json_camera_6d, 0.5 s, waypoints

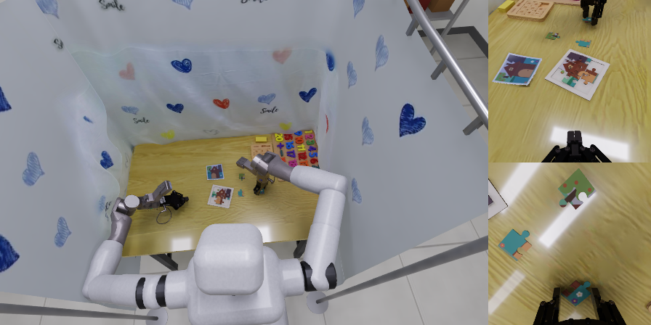R 83 136 1400, 2 49 87, 68 -64 35, 40. L -271 174 1336, 80 1 60, 35 81 -47, 0. Camera 1302, -2 -50 -87
{"right": {"position": [0.083, 0.136, 1.400], "rotation": [-0.732, -0.586, 0.347, 0.681, -0.642, 0.353], "gripper": 0.040}, "left": {"position": [-0.271, 0.174, 1.336], "rotation": [0.491, -0.584, -0.646, 0.348, 0.812, -0.469], "gripper": 0.000}}

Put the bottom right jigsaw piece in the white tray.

{"right": {"position": [-0.045, 0.165, 1.363], "rotation": [-0.600, -0.723, 0.342, 0.799, -0.530, 0.284], "gripper": 0.034}, "left": {"position": [-0.271, 0.174, 1.336], "rotation": [0.492, -0.584, -0.646, 0.349, 0.812, -0.468], "gripper": 0.000}}
